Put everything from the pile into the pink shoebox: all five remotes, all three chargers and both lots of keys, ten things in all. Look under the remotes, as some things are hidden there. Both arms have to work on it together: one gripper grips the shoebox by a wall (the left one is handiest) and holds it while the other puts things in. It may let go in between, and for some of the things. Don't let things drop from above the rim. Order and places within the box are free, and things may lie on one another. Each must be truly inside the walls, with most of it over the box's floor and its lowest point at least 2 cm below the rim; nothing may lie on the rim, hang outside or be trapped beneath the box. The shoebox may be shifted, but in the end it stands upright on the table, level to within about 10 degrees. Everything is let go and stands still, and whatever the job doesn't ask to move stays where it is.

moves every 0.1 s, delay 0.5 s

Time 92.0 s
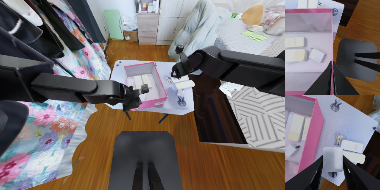C560 R546587334481590539590500543047e622533284 L499597292555582511519501402003e398534292

R474494512
R479495514502503500490
R481498518501507500490
R467497519501506500490
R475495512
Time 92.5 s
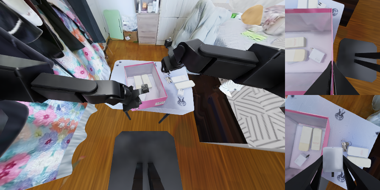C560 R531583339484590540593500537047e609535295 L499597292555582511519501402003e398534292

R482504513501504500490
R486515516501508499490
R479519515500508499490
R480528506499504500490
R493533506500504500490
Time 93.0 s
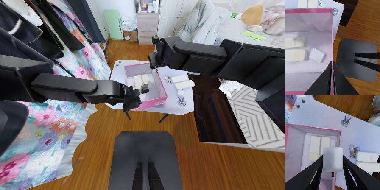C560 R516583344485590542595501532047e593537304 L498597292555582511519501402003e398534292

R501537505499504499490
R502525505499503499490
R499518503
R498516503
R501518502
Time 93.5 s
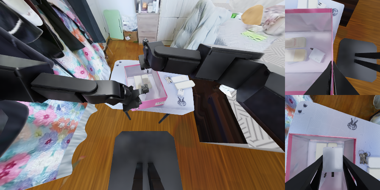C560 R506591349488589544597501524047e580542308 L499597292555582511519501402003e398534292

R502516502
R501510503
R500508502
R500507502
R500506502
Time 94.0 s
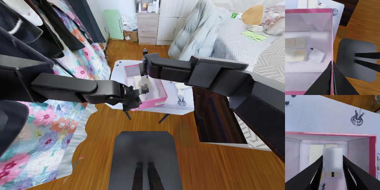C560 R506603350490590543598500522047e578550306 L499597292555582511519501402003e398534292

R500506503
R500506503
R500503502
R502503501
R502503501
